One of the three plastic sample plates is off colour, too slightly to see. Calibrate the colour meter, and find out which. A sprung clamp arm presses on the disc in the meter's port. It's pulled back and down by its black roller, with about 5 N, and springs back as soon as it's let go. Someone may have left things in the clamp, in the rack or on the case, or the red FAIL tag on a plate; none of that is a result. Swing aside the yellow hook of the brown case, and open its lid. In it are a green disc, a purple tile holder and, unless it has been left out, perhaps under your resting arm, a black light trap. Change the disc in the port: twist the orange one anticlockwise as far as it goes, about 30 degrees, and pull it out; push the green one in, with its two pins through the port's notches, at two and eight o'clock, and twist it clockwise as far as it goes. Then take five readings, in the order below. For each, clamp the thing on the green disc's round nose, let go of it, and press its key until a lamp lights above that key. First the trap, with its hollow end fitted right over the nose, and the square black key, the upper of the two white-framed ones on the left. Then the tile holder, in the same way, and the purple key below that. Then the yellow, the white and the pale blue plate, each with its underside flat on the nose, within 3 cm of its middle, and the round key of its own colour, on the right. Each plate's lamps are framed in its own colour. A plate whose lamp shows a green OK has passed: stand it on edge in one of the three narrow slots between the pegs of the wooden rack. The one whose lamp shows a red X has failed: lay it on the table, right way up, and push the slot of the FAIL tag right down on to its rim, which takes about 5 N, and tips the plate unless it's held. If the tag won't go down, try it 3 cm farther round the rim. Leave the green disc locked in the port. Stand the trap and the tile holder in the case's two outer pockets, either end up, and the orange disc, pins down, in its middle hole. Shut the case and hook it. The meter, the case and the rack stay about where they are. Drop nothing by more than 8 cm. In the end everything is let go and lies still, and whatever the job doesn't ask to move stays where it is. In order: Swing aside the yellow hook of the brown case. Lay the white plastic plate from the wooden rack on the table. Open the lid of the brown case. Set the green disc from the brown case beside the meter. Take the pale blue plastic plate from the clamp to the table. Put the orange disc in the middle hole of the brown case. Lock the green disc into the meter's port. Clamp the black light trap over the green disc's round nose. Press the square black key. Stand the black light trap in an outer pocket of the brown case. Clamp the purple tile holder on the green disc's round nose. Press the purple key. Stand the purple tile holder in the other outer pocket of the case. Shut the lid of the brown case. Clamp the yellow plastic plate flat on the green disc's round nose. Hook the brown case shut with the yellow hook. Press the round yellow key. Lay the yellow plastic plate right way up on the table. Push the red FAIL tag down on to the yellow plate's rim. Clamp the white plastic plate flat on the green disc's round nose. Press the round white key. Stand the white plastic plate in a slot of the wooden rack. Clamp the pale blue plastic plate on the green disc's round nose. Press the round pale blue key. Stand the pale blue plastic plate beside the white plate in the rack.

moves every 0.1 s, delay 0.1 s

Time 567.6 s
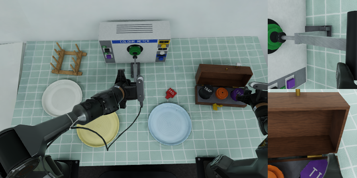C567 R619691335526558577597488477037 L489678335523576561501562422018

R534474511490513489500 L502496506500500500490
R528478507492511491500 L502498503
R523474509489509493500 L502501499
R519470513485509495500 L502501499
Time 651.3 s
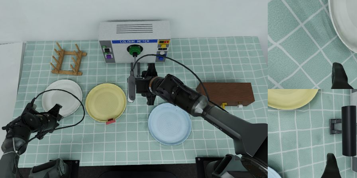C567 R506670330470581550503448586039 L417698300508595530550470581027

R533498497507499496500 L492499503503490497500
R509497498507499496500 L490499503503487495500
R489496497507499497500 L487500502503483493500
R479501500506500498500 L486500502503482493500
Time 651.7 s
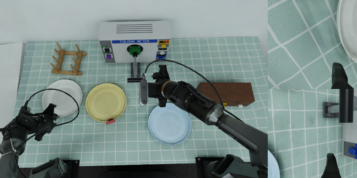C567 R512668330473577557500441580039 L413698301507594534534466588027

R477506504503500499500 L489500502503485494500
R480510507 L491500502503489495500
R483510506 L493500502502491496500
R487508505 L495500503502494498500
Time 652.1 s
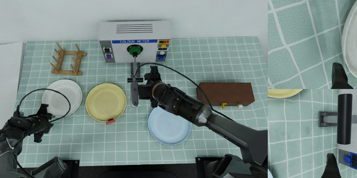C567 R505670331473576559499438579039 L409698300507593536518463591027

R492505503 L498503504501497499500
R496503501 L499505505
R498503500 L500506506
R499503500 L501507506
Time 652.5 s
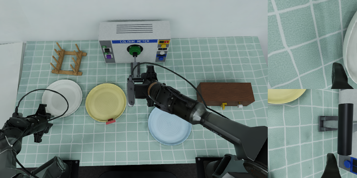C567 R503671332473576559499438579039 L408700301506593536514463592027

R499503500 L502507506
R499503500 L502507506
R500503500 L501504505
R499503500 L501501504
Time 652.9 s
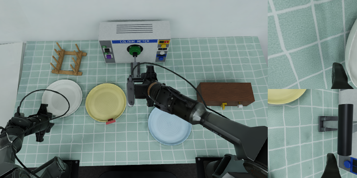C567 R503671332473576560499438579039 L408702302506593537514463592027

R499503500 L501499503
R500503500 L502499503
R500503500 L502499503
R499503500 L501499503
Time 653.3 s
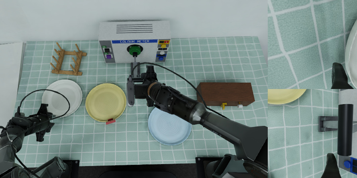C567 R503671332473576560500438579039 L408702302506593537514463592027

R499503500 L501499503
R500503500 L501499502
R500503500 L501499503
R500503500 L501499503
R500503500 L501499503
R500503500 L501499502
R500503500 L501499502
R500502500 L501499502
L501499502
L501499502
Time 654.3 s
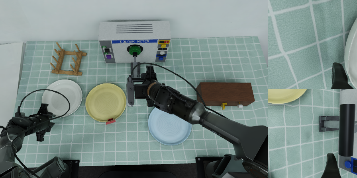C567 R503671332473576559499438579039 L409702302507593537515463592027

L501499502
hold
hold
hold
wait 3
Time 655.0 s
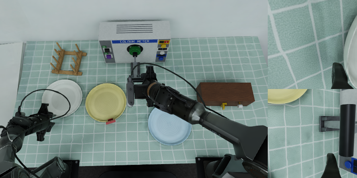C567 R503672332473576559499438579039 L409702303507593537515462591027

L499505505
L500510508501500500500
L499512510
L500511508
L500510505
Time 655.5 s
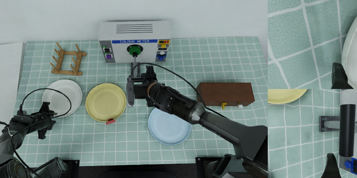C567 R503671332473576559499438579039 L409705306507592538515461591027

L501510502
L501510501
L502509501
L502509502
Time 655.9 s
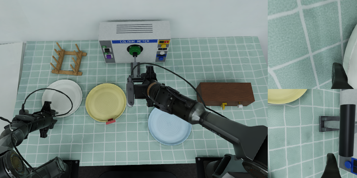C567 R503671332473576559499438579039 L409708307507592538515461591027

L501507501
L501504499
L501502498
L501502497
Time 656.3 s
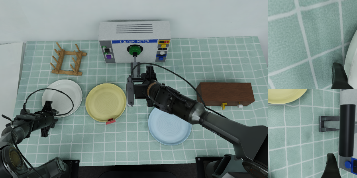C567 R503671332473576559499438579039 L409709308506592539515461591027

L501502498
L501502498
L501502498
L501501498
